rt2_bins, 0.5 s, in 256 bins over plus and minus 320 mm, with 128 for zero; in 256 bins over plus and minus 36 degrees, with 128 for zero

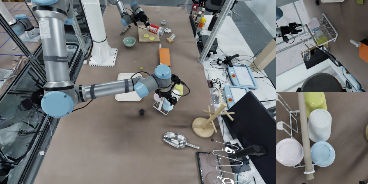R 572 -638 211, 21 8 -97, 74 -66 11, 87. L 449 80 298, 52 -82 -24, 27 42 -87, 68. Camera 413 -1138 1000, -3 58 -81, 100 6 0

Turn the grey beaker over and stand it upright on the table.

0 143 185 137 132 92 217 1 128 128 128 128 128 128 174
